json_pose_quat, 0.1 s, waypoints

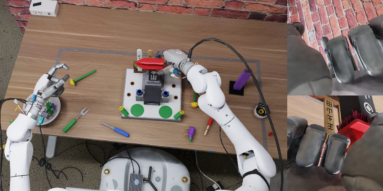R 602 -14 220, -1 50 -86, -100 -3 -1, 40, tips -27 -139 241, -25 -189 241, -2 -142 143, 18 -144 136, 36 -150 126. L 482 332 321, 37 -91 17, 89 29 -35, 35, tips -48 141 232, -46 183 232, -14 143 136, 7 145 130, 26 151 122. Camera -9 -10 1352, 38 4 -92, 10 -100 0
{"right": {"position": [0.602, -0.014, 0.220], "rotation": [0.184, -0.694, 0.671, 0.185], "gripper": 0.040, "thumb": [-0.027, -0.139, 0.241], "index": [-0.025, -0.189, 0.241], "middle": [-0.002, -0.142, 0.143], "ring": [0.018, -0.144, 0.136], "little": [0.036, -0.150, 0.126]}, "left": {"position": [0.482, 0.332, 0.321], "rotation": [0.547, 0.258, 0.588, -0.537], "gripper": 0.035, "thumb": [-0.048, 0.141, 0.232], "index": [-0.046, 0.183, 0.232], "middle": [-0.014, 0.143, 0.136], "ring": [0.007, 0.145, 0.130], "little": [0.026, 0.151, 0.122]}}

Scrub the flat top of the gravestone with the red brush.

{"right": {"position": [0.603, -0.031, 0.216], "rotation": [0.181, -0.690, 0.677, 0.178], "gripper": 0.027}, "left": {"position": [0.482, 0.333, 0.321], "rotation": [0.547, 0.259, 0.588, -0.537], "gripper": 0.036, "thumb": [-0.047, 0.142, 0.232], "index": [-0.046, 0.182, 0.232], "little": [0.026, 0.152, 0.122]}}
